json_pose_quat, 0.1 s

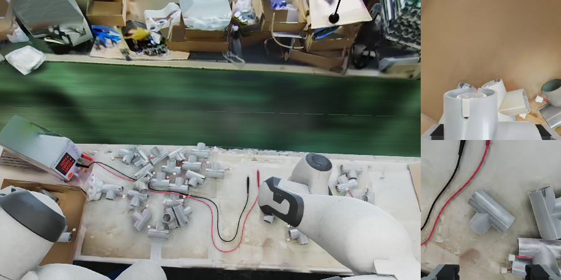R 291 -215 126, -23 11 -97, 29 -94 -18, 50. L 233 607 108, 5 -15 -99, 88 47 -3, 55. Camera 57 17 1114, 44 2 -90, 3 -100 -1
{"right": {"position": [0.291, -0.215, 0.126], "rotation": [0.073, -0.979, -0.157, 0.105], "gripper": 0.050}, "left": {"position": [0.233, 0.607, 0.108], "rotation": [0.061, 0.510, 0.856, -0.053], "gripper": 0.055}}

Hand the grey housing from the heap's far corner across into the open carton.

{"right": {"position": [0.284, -0.244, 0.116], "rotation": [0.025, -0.982, -0.157, 0.105], "gripper": 0.052}, "left": {"position": [0.227, 0.635, 0.097], "rotation": [0.026, 0.504, 0.863, -0.023], "gripper": 0.050}}
